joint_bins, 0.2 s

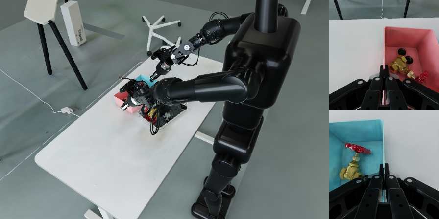R joints 71 7 -33 26 -27 9 -19, 559 -142 55, 58 3 -81, -7 -99 -8, 3. L joints -64 -6 17 -26 60 -5 10, 575 104 54, 69 -18 -70, -17 -98 8, 3. Camera -94 826 956, 36 -61 -70, -87 -49 -2

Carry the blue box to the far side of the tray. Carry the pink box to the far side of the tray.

128 128 128 128 128 127 128 0 128 128 127 128 129 128 128 0
